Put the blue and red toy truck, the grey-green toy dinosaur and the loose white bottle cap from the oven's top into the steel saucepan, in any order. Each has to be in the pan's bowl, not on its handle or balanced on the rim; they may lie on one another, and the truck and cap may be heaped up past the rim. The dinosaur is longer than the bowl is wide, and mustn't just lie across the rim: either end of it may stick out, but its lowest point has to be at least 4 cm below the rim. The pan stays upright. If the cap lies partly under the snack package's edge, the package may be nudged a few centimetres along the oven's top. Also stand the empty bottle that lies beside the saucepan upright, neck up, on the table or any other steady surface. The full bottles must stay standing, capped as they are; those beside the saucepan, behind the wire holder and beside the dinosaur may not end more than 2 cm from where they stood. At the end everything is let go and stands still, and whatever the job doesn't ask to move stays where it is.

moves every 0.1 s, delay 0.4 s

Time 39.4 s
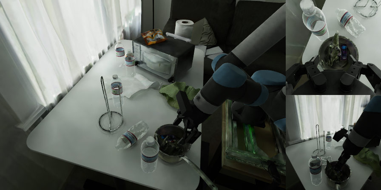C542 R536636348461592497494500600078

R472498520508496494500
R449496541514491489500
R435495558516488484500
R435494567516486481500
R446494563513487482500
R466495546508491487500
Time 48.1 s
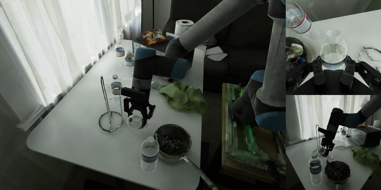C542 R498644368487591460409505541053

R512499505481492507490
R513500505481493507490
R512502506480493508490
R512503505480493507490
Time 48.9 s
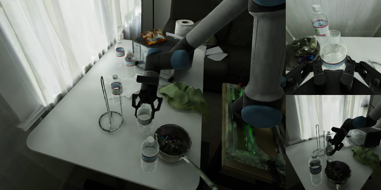C542 R506641372483556419402501521053

R501508499
R501505499
R501503499499500500532
R501502499499500500532
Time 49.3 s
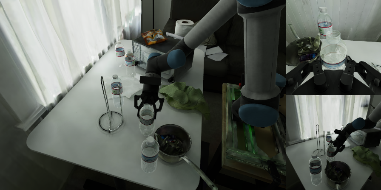C542 R507644373484550415402500518053

R501502499499500500532
R501502499500500499524
R500501500500500499510
hold
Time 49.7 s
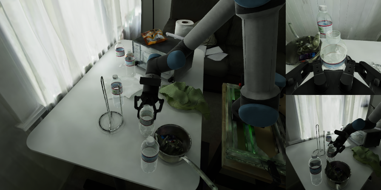C542 R507645373484550415402500518057

R501497504
R502493509
R502490513
R501489514
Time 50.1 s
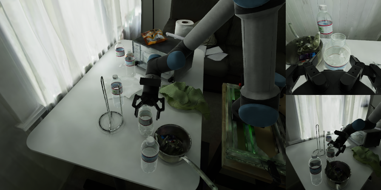C542 R508645373485550415402501518085

R501489513
R501488513
R500487512
R500486512
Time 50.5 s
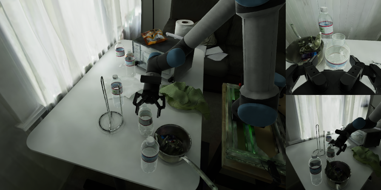C542 R509643376485550415402501518085

R500485510
R500484508
R499483506
R499482505
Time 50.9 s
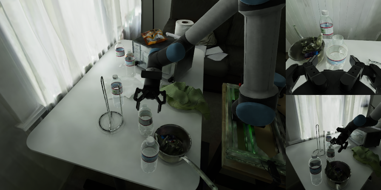C542 R509640380485550414402501518085

R499488503
R499493502
R499498502
R499498502
